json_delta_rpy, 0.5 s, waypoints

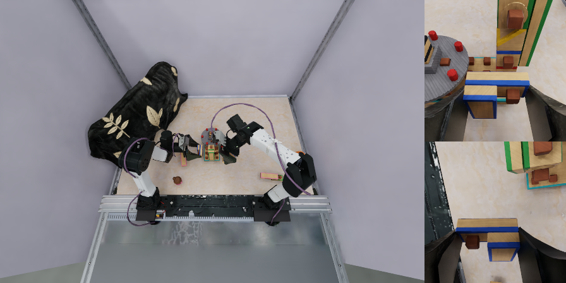R 203 -73 164, -13 59 -80, 96 -13 -25, 63. L 277 74 87, 0 -100 -7, -100 0 2, 63. Camera -150 -21 979, 48 2 -88, 1 -100 -2

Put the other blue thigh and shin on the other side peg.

{"right": {"position": {"x": 62.7, "y": 5.0, "z": 27.1}, "rotation": {"roll": 41.0, "pitch": -11.7, "yaw": -3.2}, "grip": 0.25}, "left": {"rotation": {"roll": 0.0, "pitch": -0.2, "yaw": 0.0}, "grip": 0.26}}
